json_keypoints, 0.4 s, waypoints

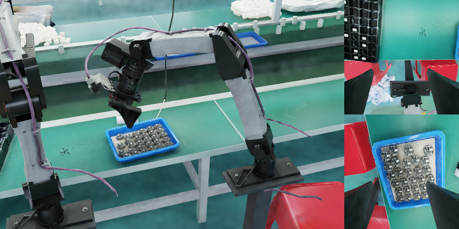R 238 53 140, 3 41 -91, 100 -9 -1, 86. L 271 353 317, 47 1 -88, -1 -100 -2, 87. Camera -758 199 808, 80 -23 -55, -29 -96 -1
{"right": {"points": [234.6, 3.6, 249.4, 185.3, 57.9, 140.6, 291.0, 48.0, 139.5]}, "left": {"points": [214.4, 351.1, 422.5, 270.5, 299.1, 315.8, 272.0, 406.0, 318.0]}}

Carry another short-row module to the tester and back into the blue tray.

{"right": {"points": [236.2, 4.8, 246.1, 186.4, 58.8, 137.2, 292.9, 48.9, 136.1]}, "left": {"points": [214.4, 351.1, 422.6, 270.6, 299.0, 315.9, 272.2, 406.0, 318.2]}}
